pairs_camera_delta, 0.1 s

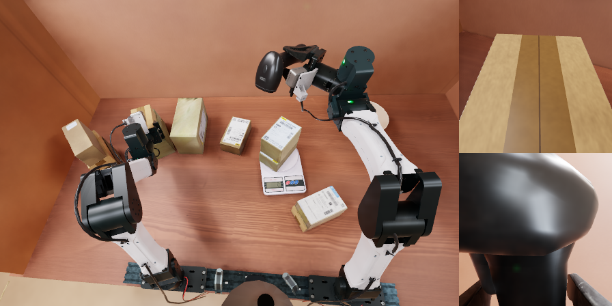R 148 -252 627, -80 -52 30, 13 -64 -76, 55. L -321 -100 889, -26 -59 76, 95 -31 8, 76. Camera 822, -9 -49 -86

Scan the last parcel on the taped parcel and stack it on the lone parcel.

R: position x=+0 y=+0 z=+0 grip=-39 | L: position x=-2 y=-18 z=-34 rotation rx=+1.1 ry=+0.0 rz=-1.9 grip=-19
